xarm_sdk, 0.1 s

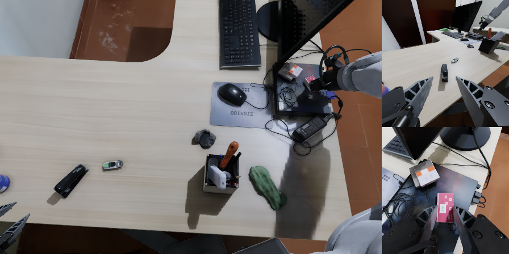R 441 -550 53, 47 3 -88, 6 -100 0, 26. L 312 398 126, 54 -69 -48, -79 -61 0, 49. Camera 104 10 836, 38 -13 -92, -32 -95 0
right.set_servo_cartesian([440.9, -550.0, 53.4, -179.9, -28.0, 3.4])
right.set_gripper_position(265)
left.set_servo_cartesian([311.5, 398.1, 126.3, 179.8, -61.4, -51.9])
left.set_gripper_position(508)

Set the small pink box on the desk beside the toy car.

right.set_servo_cartesian([442.6, -549.9, 53.4, -179.9, -28.1, 3.5])
right.set_gripper_position(0)
left.set_servo_cartesian([311.4, 398.1, 126.3, 180.0, -61.5, -52.1])
left.set_gripper_position(512)
